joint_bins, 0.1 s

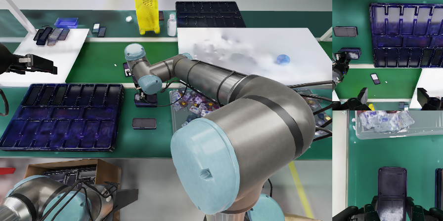R joints 118 -60 90 -120 -90 -62, 516 117 76, 0 0 -100, -100 1 0, 52. L joints 73 -126 111 -103 -81 -15, 374 370 436, 49 1 -87, -1 100 0, 88. Camera 77 2 762, 46 0 -89, 0 -100 0

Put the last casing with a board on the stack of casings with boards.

128 128 128 128 128 128 51 128 128 128 128 128 128 255
